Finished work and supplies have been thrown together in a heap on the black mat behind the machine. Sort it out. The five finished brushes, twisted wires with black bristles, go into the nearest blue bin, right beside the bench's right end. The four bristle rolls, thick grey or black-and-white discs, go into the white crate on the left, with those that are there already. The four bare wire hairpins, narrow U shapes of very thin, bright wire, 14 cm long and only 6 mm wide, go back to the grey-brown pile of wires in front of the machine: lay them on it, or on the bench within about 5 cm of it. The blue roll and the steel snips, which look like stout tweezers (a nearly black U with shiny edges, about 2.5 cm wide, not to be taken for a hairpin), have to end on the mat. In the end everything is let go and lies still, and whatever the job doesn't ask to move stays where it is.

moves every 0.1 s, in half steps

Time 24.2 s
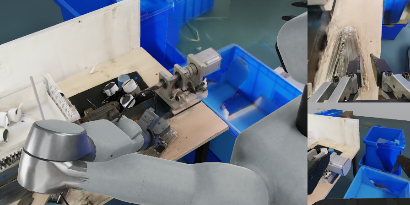C545 R617669524417524551553503585101e708687408 L515746446537579550569513429016e457627344

L488394536503486497519
L483404545503474497519
L479412552501468496532
L477412560502468494523e503496488
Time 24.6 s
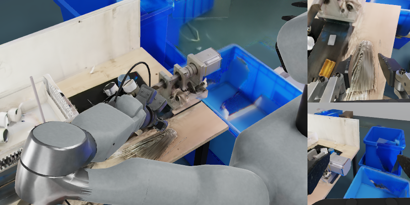C545 R617669524417524551553503585101e708687408 L511727456529578556582510444045e459623338

L473412565501468496534e502494499
L471412567502466494524
L486446542502482499514
L496478515
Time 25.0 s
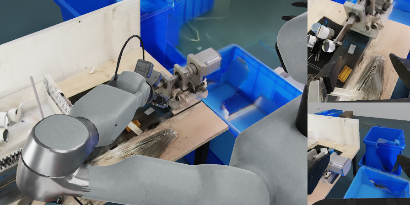C545 R617669524417524551553503585101e708687408 L506714466521576561591508459074e460621339

hold
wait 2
L492500506500496500500e499502502
L471500527501488498500e498502516
L442504552501474498500e497506534
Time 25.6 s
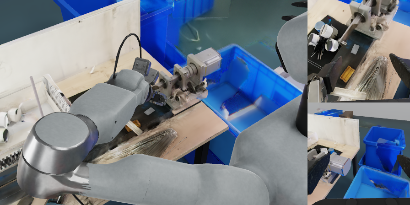C545 R617669524417524551553503585101e708687408 L502714470517576562594507466074e460622341

L412506575501462498500e496510551
L397512585499454498500e497516563
L384520586497448497500e498522574
L385532577495444495500e500530581
